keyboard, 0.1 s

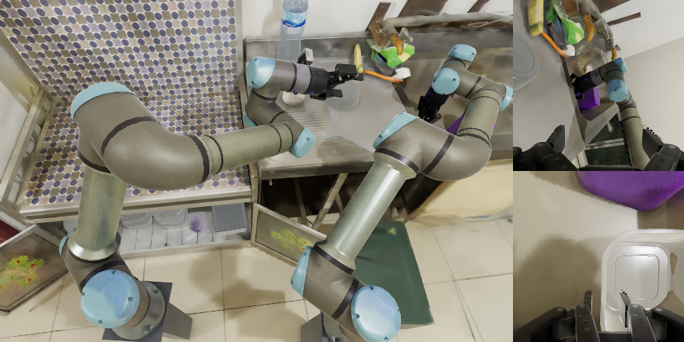R 706 912 829, 1 99 -11, 5 -11 -99, 34. L 293 590 675, 92 32 24, 38 -89 -25, 88. Camera 984, 2 84 54, 100 -2 0

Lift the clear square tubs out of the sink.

R> f1
